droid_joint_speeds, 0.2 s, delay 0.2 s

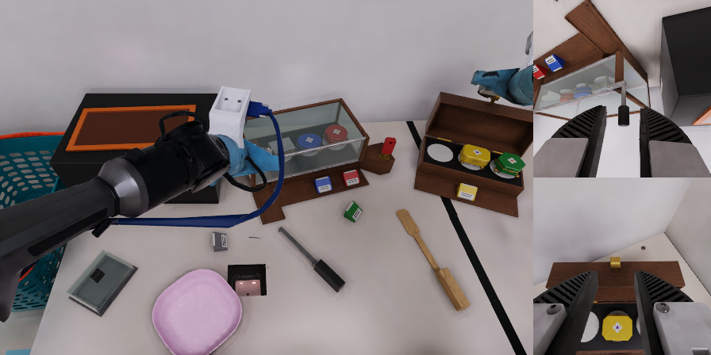R joints -21 110 -94 -7 32 10, 518 -493 321, 66 -31 -68, -42 -91 1, 40. L joints -41 99 -73 31 31 -44, 411 28 296, 67 -22 -71, 31 95 0, 35. Camera -15 15 752, 63 -4 -77, -6 -100 0

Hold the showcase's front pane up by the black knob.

[0.00, 0.00, 0.00, -0.01, 0.00, 0.00, 0.58, 0.00, -0.01, 0.01, 0.00, 0.00, -0.01, 0.63]
